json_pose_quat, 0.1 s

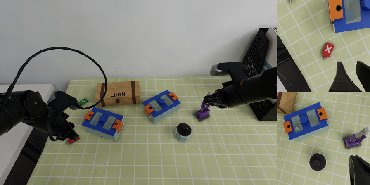R 330 -184 169, 47 20 -86, 20 -97 -11, 0. L 263 287 108, 23 -4 -97, -49 -87 -8, 23. Camera 13 42 567, 67 2 -74, 0 -100 -3
{"right": {"position": [0.330, -0.184, 0.169], "rotation": [0.082, -0.961, -0.084, -0.252], "gripper": 0.000}, "left": {"position": [0.263, 0.287, 0.108], "rotation": [0.010, -0.960, 0.254, -0.117], "gripper": 0.023}}

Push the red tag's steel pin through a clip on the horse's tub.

{"right": {"position": [0.301, -0.212, 0.165], "rotation": [0.063, -0.960, -0.071, -0.265]}, "left": {"position": [0.267, 0.293, 0.095], "rotation": [0.021, -0.953, 0.297, -0.061], "gripper": 0.030}}
